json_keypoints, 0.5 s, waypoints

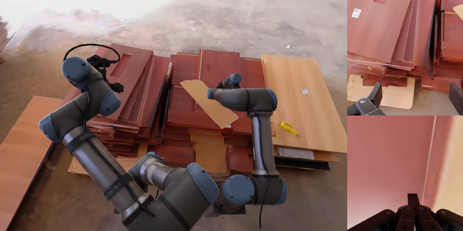R 860 -313 37, 38 26 -89, -52 85 3, 0. L 376 320 610, 46 0 -89, -1 -100 -1, 87. Camera -182 28 1285, 54 0 -84, 1 -100 0
{"right": {"points": [814.7, -345.1, 142.9, 865.7, -322.1, 36.3, 855.1, -304.6, 36.9]}, "left": {"points": [320.6, 319.5, 716.2, 375.6, 266.5, 609.4, 376.3, 373.4, 610.1]}}

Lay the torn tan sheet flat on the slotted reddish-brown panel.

{"right": {"points": [801.7, -335.2, 143.6, 852.3, -311.6, 37.0, 841.8, -294.6, 37.6]}, "left": {"points": [320.6, 319.5, 716.2, 375.6, 266.1, 609.4, 376.3, 373.7, 610.1]}}
